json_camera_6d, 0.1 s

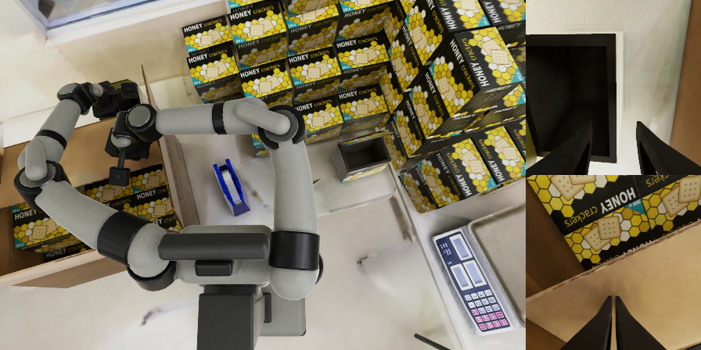R -330 -53 950, -6 29 95, -99 -15 -2, 3. L -471 -212 1149, 8 17 98, 26 95 -18, 35. Camera 1176, -3 -30 -95
{"right": {"position": [-0.330, -0.053, 0.950], "rotation": [-0.133, 0.945, -0.299, -0.989, -0.146, -0.020], "gripper": 0.003}, "left": {"position": [-0.471, -0.212, 1.149], "rotation": [0.962, -0.270, -0.034, 0.260, 0.948, -0.183], "gripper": 0.035}}

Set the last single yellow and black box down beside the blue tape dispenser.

{"right": {"position": [-0.329, -0.047, 0.952], "rotation": [-0.124, 0.944, -0.307, -0.991, -0.133, -0.008], "gripper": 0.004}, "left": {"position": [-0.474, -0.212, 1.157], "rotation": [0.963, -0.269, -0.033, 0.260, 0.951, -0.167], "gripper": 0.036}}
